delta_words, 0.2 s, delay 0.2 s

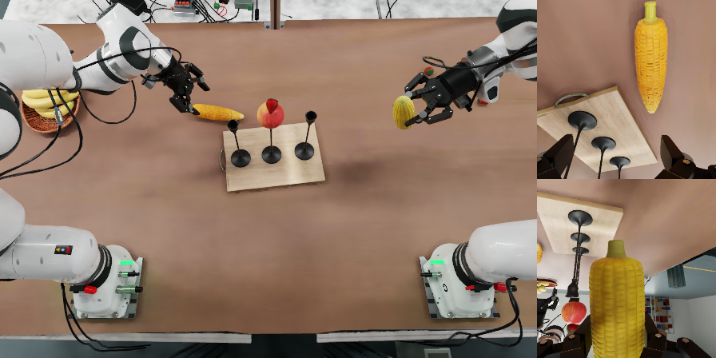R 335 723 458, -82 44 -37, 41 0 -91, 53. L -227 867 601, 48 87 -13, 26 0 96, 89. Camera 1030, -2 93 36, 100 2 0

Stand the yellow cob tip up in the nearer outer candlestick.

R left 62 up 30 away 9 tipnear 3 tipleft 7 close 40 L left 1 down 12 away 19 tipaway 1 ccw 2 tipleft 5 close 1
